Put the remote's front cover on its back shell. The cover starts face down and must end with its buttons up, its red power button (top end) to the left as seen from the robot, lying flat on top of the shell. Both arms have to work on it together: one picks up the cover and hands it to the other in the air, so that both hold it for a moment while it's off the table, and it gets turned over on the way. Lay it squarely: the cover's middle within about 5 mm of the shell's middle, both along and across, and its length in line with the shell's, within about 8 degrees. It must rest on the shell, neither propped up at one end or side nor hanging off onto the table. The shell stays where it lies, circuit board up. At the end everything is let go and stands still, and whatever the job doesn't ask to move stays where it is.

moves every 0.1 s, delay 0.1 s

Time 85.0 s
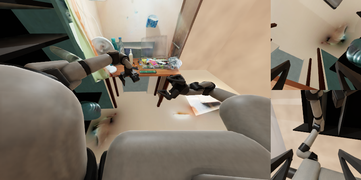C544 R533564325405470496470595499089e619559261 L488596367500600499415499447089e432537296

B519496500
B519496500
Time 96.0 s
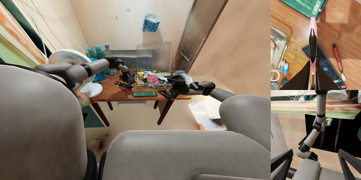C544 R534564328405470495470595499089e621558265 L486604376514599505416515448010e435537299

L483495484498473503490
L485499482497474503490e485491483
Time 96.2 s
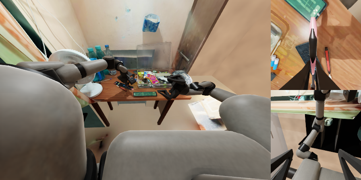C544 R534564328405470495470595499089e621558265 L483604374512599506424513437010e431535296

L485501484497474502490e489494487
L485503484496474502490
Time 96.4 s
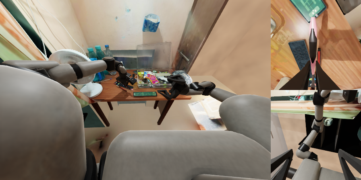C544 R534564328405470495470595499089e621558265 L480603370508600506440510421010e428532292

L484507484495474503490
L486507485496474503490
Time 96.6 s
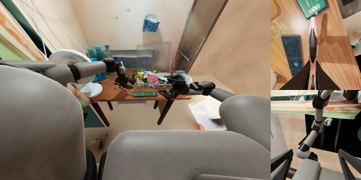C544 R534564328405470495470595499089e621558265 L477605367505600504456506410010e427531290

L485514489497476503490
L483523492497477503490
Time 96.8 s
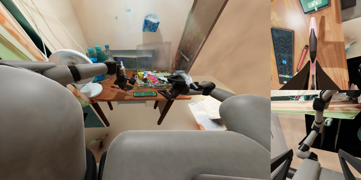C544 R534564328405470495470595499089e621558265 L474607364502600501472502404010e426531290

L490521496498486501490
L498517496499496500490
